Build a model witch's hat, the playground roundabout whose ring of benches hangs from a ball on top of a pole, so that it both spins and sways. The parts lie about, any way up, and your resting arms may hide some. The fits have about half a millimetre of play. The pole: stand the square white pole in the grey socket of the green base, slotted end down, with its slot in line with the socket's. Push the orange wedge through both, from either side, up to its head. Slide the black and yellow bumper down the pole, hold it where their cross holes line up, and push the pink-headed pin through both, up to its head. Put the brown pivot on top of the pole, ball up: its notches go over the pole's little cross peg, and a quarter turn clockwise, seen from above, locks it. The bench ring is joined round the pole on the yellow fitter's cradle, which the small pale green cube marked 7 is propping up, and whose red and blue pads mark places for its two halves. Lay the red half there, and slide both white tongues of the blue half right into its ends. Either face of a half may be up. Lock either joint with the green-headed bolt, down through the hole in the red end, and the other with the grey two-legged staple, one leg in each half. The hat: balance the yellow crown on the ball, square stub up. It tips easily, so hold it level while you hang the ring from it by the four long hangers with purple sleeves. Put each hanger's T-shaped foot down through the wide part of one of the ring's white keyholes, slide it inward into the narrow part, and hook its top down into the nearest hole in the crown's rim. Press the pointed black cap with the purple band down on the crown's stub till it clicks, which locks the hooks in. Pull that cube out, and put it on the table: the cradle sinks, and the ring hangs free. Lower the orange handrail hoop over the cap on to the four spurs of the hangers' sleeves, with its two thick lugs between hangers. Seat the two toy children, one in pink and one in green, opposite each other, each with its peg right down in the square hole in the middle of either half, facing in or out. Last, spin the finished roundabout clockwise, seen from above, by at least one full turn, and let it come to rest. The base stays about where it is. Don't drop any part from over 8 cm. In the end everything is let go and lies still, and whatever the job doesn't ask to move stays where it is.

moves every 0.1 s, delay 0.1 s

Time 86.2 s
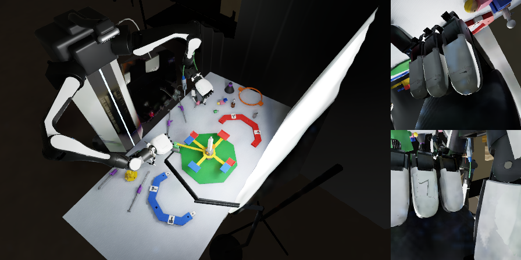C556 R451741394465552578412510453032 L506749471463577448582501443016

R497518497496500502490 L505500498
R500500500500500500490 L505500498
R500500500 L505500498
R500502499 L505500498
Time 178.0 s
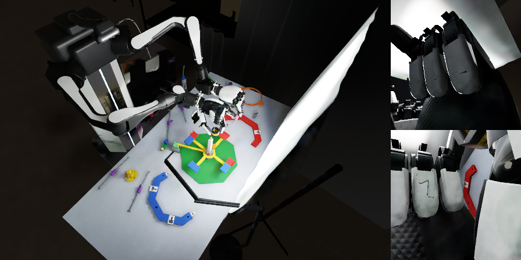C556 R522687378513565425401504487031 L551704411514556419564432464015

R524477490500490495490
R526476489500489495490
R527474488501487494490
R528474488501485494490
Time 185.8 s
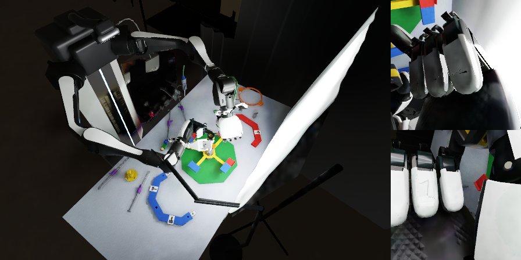C556 R517697377576564506506502400031 L530701385456588516531531410015

R500506500
R500506500
R500506500
R500508500
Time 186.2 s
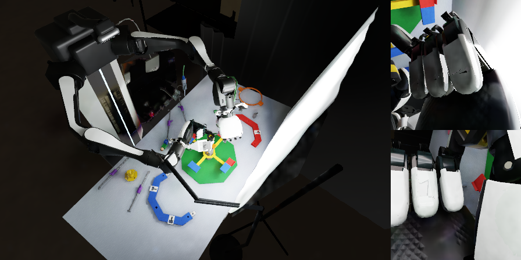C556 R517699377576564506506501400031 L530701385456588516531531410015

R500508500
R500509500
R499509500
R499508500
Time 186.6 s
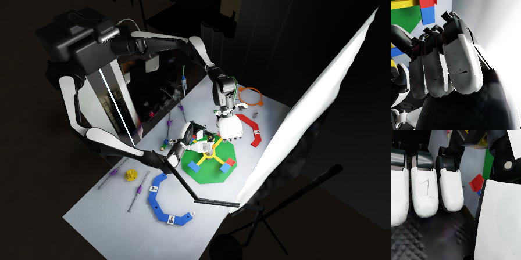C556 R517702377577564506506502400031 L530701385456588516531531410015

R499509500
R500509500
R500509500
R500510500
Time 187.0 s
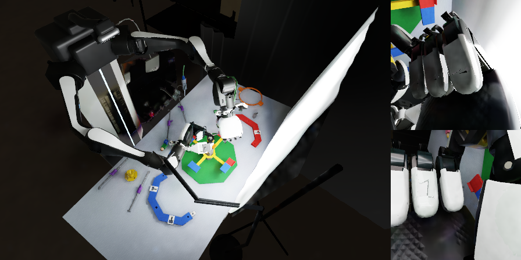C556 R517703377577564507506503400031 L531701385456588516531531410015

R499512501
R499513501
R499515502
R499518501498500503490
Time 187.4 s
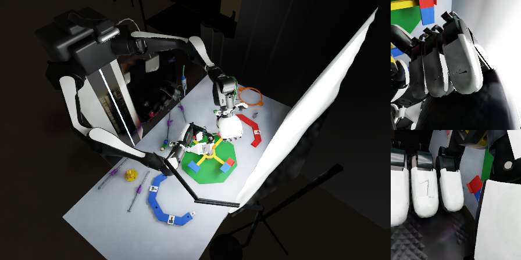C556 R517703377579561508507503400031 L531701385456589516531531410015

R499520501498500503490
R499522501498500503490
R500500500500500500490
hold
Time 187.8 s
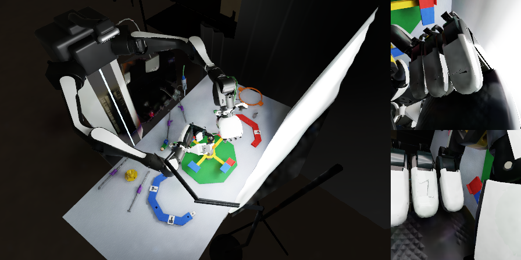C556 R517704377580560509508504400031 L531701385456589516531531410015

R500503499
R500503498
R500503498
R500505497500502499490
R499508496500503498490
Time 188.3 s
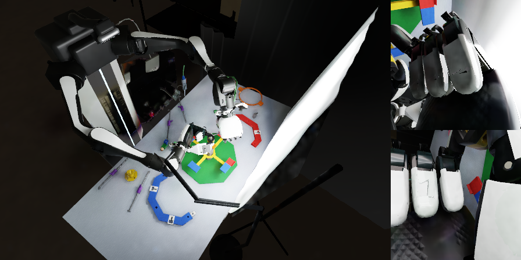C556 R517704377580560509508504400031 L531701385456589516531531410015

R498510496500503499490
R499509498497500501490
R500508500495497503490
R501509501496498505490
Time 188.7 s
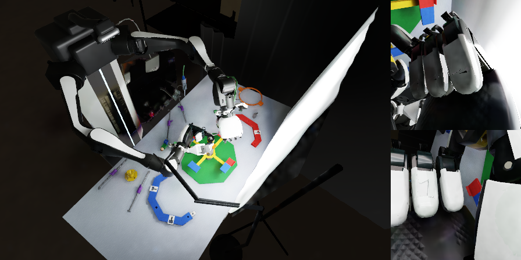C556 R517704377582557508508504400031 L531701385456588516531531410015

R502510499497500506490
R500511498500502505490
R498513497502504504490
R498514498502500502490
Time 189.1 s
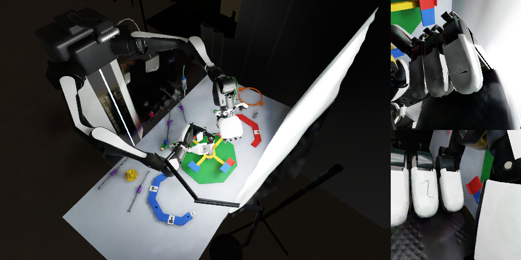C556 R517704377579560509508504400031 L531701385457589516531531410015

R498515498501496500490
R499516499498499501490
R500516498496503502490
R499515496495504503490
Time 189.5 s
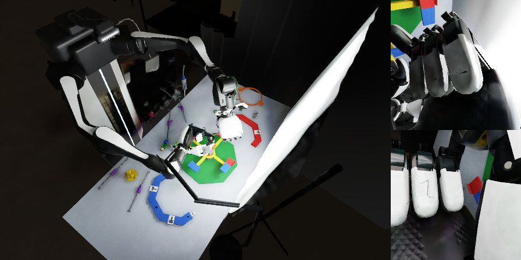C556 R517704377581557512511507401031 L531701385456588516531531410015

R499515497496503503490
R498515497497502504490
R498515498497501504490
R498514497497501504490
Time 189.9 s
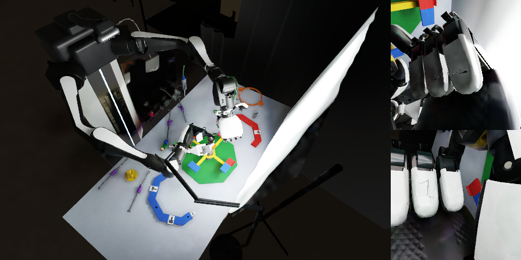C556 R517704377581557510508506401031 L531701385457589516531531410015

R498513498497500503490
R498513498497500503490
R499513498497501503490
R499511498498501503490
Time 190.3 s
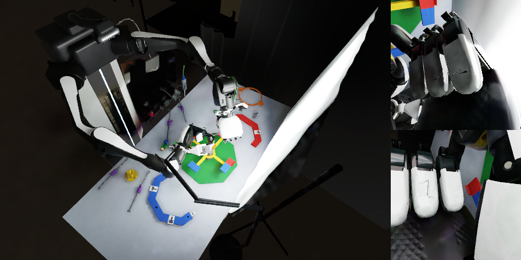C556 R517705378581558510509505400031 L531701385456589516531531410015

R498509497
R499509499499500501490
R501509501500500500490
R501511501
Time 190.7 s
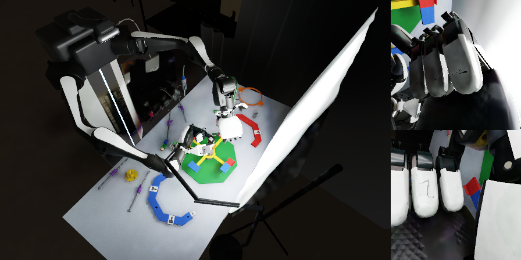C556 R517706378581558510509504400031 L530701385456588515531531410015

R500513501
R500514501
R500516501498501503490
R500519501498501503490
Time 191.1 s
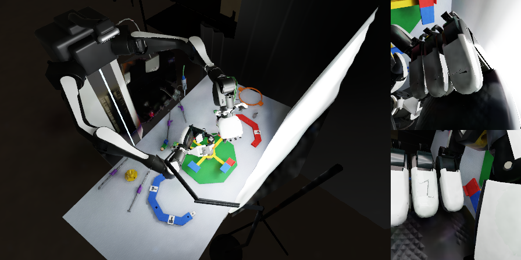C556 R517706377582556511509505401031 L530701385456588515531531410015

R500520501498501503490
R500523501498501504490
R500525501497502505490
R500526501497502505490
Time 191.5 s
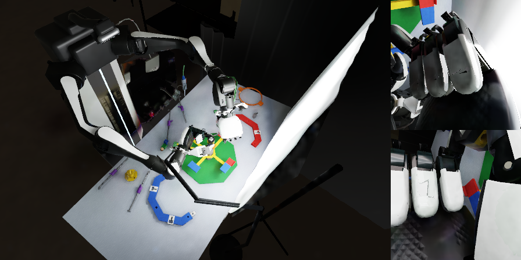C556 R517707377583555511510506401031 L531701385456589516531531410015

R500524501498501504490
R501506502 L502501500
R502496502 L503501501
R502496503502500498490 L502501501
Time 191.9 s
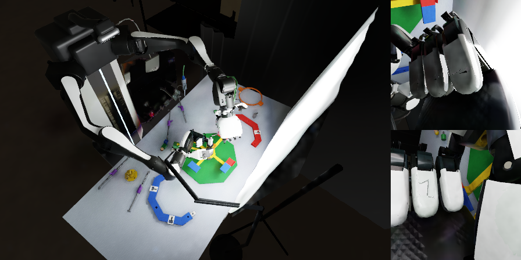C556 R517718377579561507508502400031 L530700385455588516530531410015

R502497503
R502496503
R502497502
R501498502
